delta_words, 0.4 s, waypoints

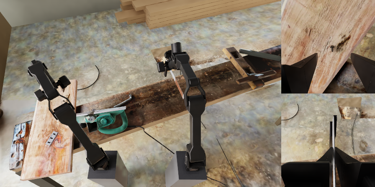R 162 835 760, -14 82 56, 97 1 23, 1. L -511 827 553, -7 99 9, 76 0 65, 60. Camera 947, -2 83 55, 100 3 0

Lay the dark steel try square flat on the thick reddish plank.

R up 16 tipaway 2 close 1 L up 12 away 2 tipaway 0 close 1
